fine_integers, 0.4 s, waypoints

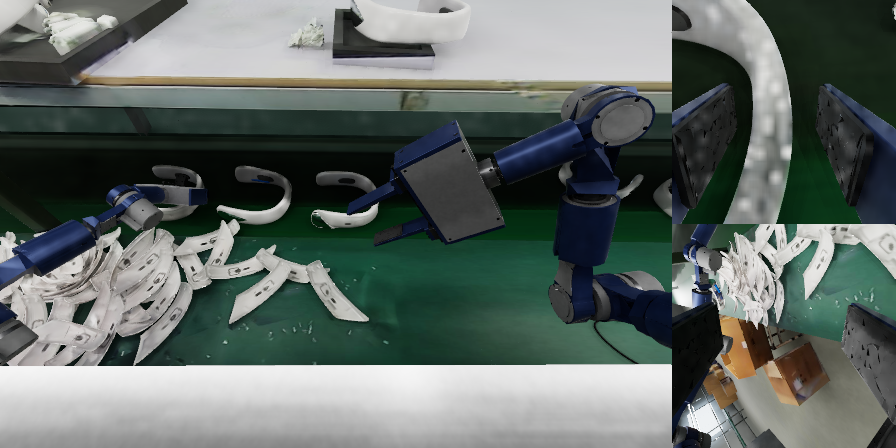R 403 -52 319, 6 78 -62, -22 -60 -77, 66. L 763 433 19, 71 -7 -70, -11 -99 -1, 44. Base. Head 0 52. Camera 116 1 676, 62 0 -78, 0 -100 0
40343,-5233,31925,-22259,2859,539,6637,76348,43323,1880,28597,-1618,12069,4354,0,0,0,-1,8993

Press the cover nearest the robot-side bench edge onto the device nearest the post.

40361,-5239,31942,-22253,2864,536,6634,74909,43040,4064,28480,-1671,12157,4354,0,0,-3,-1,8982
